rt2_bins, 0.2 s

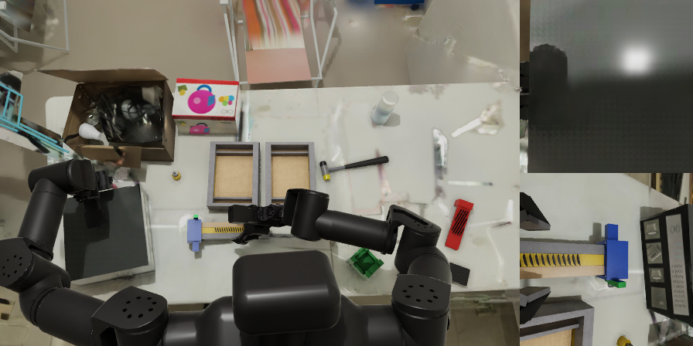R 294 107 81, 0 66 -75, 100 2 2, 63. L 449 508 94, 30 5 -95, -17 99 0, 7. Camera 36 23 1308, 33 0 -94, -3 -100 -1

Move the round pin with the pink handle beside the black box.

0 128 127 128 128 128 128 102 128 128 129 128 128 128 255
